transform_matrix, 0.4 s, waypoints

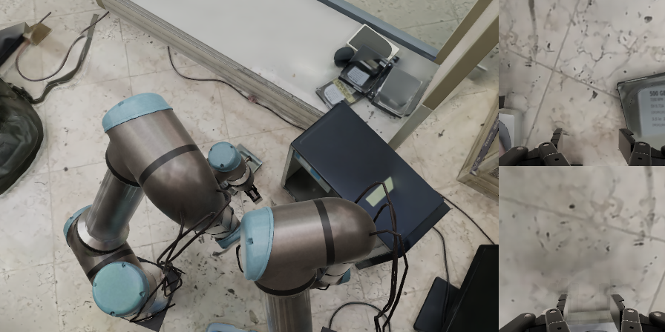R 267 -25 29, 14 -11 -98, 69 72 1, 50. L 390 111 89, 4 -22 -97, 58 80 -16, 64. Camera 69 1 1436, 28 10 -96, 34 -94 0
right matrix: -0.707 0.694 0.138 0.267 0.685 0.720 -0.115 -0.025 -0.179 0.013 -0.984 0.029; gripper: 0.050
left matrix: -0.814 0.579 0.044 0.390 0.557 0.800 -0.224 0.111 -0.165 -0.157 -0.974 0.089; gripper: 0.064

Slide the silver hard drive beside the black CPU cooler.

right matrix: -0.737 0.663 0.134 0.273 0.652 0.749 -0.118 -0.022 -0.179 0.000 -0.984 0.029
left matrix: -0.820 0.571 0.051 0.389 0.551 0.809 -0.206 0.116 -0.159 -0.141 -0.977 0.093
